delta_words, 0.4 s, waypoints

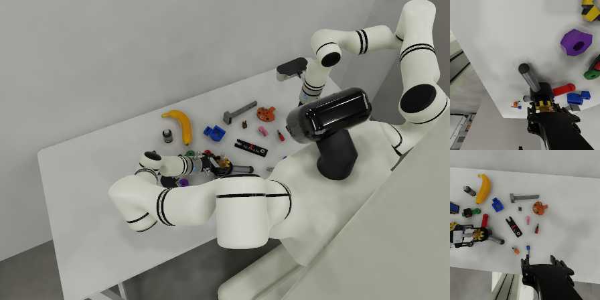R 246 848 666, -3 100 5, 87 0 50, 61. L -12 957 581, 60 67 44, -59 -1 81, 49. Camera 1035, 0 83 56, 100 0 0

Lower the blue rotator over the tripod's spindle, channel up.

R right 0 L left 5 up 7 near 4 tipaway 0 open 12
